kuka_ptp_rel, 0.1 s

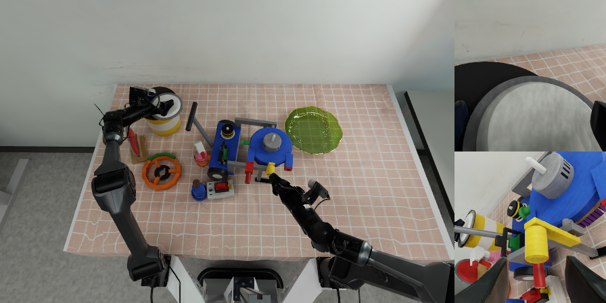R joints 62 59 -29 94 -35 -21, 246 -107 207, 83 37 -41, -10 -63 -77, 45. L joints 20 126 -104 -76 49 81, 592 322 183, 75 -51 -42, -45 -86 23, 101. Camera -42 36 947, 47 2 -88, 1 -100 -2

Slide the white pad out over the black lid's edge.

R: GRIP(46.1)
L: PTP_REL {A1 0.30, A2 0.51, A3 -0.90, A4 0.43, A5 0.41, A6 -0.49}
L: GRIP(100.8)
